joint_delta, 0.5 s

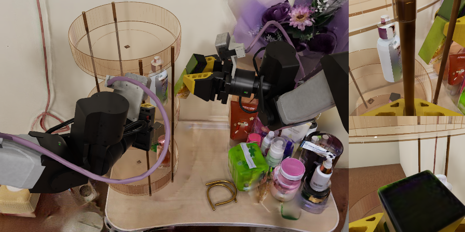R joints 18 111 54 64 -61 6, 384 -33 344, 19 98 5, 98 -19 -1, 35. L joints -55 73 33 23 -35 -10, 287 58 331, 91 -32 -24, -34 -94 -1, 5. Camera -225 -15 806, 72 2 -69, 3 -100 0

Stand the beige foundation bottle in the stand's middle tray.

R546560624250460342493 L502502499486508491495
